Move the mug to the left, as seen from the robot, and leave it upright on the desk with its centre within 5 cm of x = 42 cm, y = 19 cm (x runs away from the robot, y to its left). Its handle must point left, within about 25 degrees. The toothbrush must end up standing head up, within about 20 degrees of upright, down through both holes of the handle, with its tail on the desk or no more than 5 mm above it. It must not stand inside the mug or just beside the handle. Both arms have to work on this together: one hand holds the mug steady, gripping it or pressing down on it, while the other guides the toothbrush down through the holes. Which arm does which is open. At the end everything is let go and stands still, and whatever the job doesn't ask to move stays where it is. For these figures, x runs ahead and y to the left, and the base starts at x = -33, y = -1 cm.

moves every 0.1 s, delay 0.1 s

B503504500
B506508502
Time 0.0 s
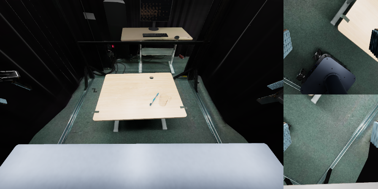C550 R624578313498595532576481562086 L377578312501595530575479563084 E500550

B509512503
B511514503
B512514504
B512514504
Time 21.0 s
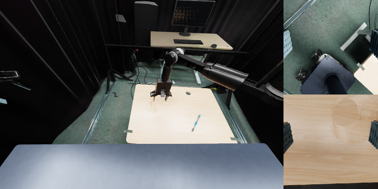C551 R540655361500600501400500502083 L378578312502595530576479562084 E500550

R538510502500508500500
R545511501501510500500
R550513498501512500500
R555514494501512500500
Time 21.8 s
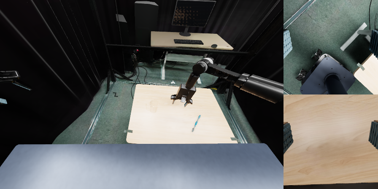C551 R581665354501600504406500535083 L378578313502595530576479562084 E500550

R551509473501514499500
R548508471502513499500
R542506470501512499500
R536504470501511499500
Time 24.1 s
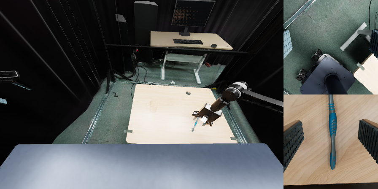C551 R609678326506600507424500565056 L378578313502595530576479562084 E500550

R496512496500500500491
R497513497500500500491
R498509498500500500491
R499507499500500500491
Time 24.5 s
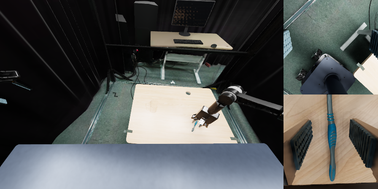C551 R607683324506600507424500565044 L378578313502595530576479562084 E500550

R500509500500500500495
R500508500500500500491
R500506500500500500493
R500504500500500500495
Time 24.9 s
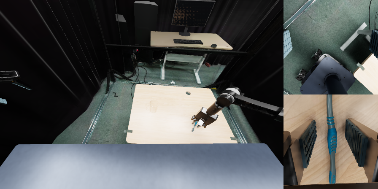C551 R607686324506600507424500565029 L378578313502595530576479562084 E500550

R500501500500500500491
R500500500500500500491
R500500500500500500491
R500500500500500500491
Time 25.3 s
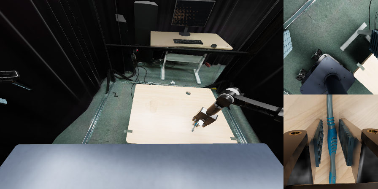C551 R607686324506600507424500565017 L378578313502595530576479562084 E500550

R500500500500500500492
R500500500500500500494
R500500500500500500495
R500500500500500500495
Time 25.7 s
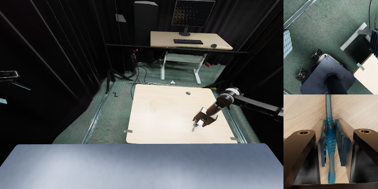C551 R607686324506600507424500565010 L378578313502595530576479562084 E500550

R500500500500500500495
R500494500500500500505
R500488500
R500486500
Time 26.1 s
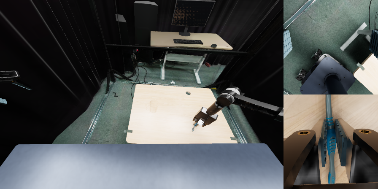C551 R607684325506600507424500565010 L378578313502595530576479562084 E500550

R500491500
R500491500
R500488500
R500486501
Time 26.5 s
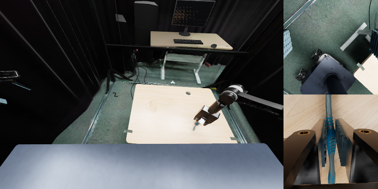C551 R607679325506600507424500565010 L378578313502595530576479562084 E500550

R500486501
R500490501
R501496500
hold
